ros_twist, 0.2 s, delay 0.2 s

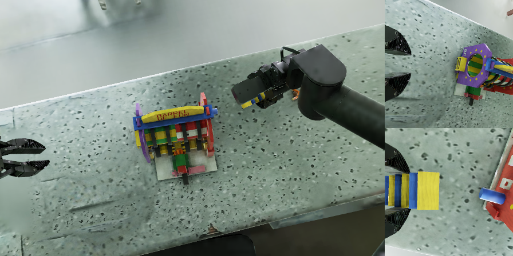R 532 -268 64, 19 12 -97, 93 28 22, 50. L 401 300 212, 14 -56 -82, -97 -24 0, 27. Camera 148 -13 1018, 31 -5 -95, -17 -99 0

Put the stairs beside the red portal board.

right_twist: {linear: {x: -0.069, y: 0.079, z: 0.001}, angular: {x: 0.14, y: 0.22, z: -0.22}}
right_gripper: {position: 0.007}
left_twist: {linear: {x: 0.000, y: 0.000, z: 0.000}, angular: {x: 0.00, y: 0.00, z: 0.00}}
left_gripper: {position: 0.028}
